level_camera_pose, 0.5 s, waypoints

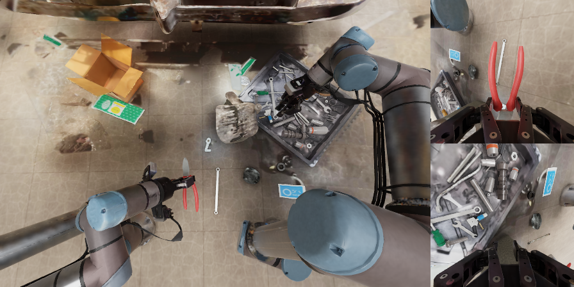R 262 638 242, -41 84 -35, -9 -42 -90, 34. L -125 627 -43, 43 89 17, -88 45 -12, 52. Camera 814, -2 99 16, 100 2 0
R566660310459584465491458410034 L469657239543589517412545488052

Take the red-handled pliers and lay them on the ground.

R563682344497600506501506400034 L443688232503600502400503492012
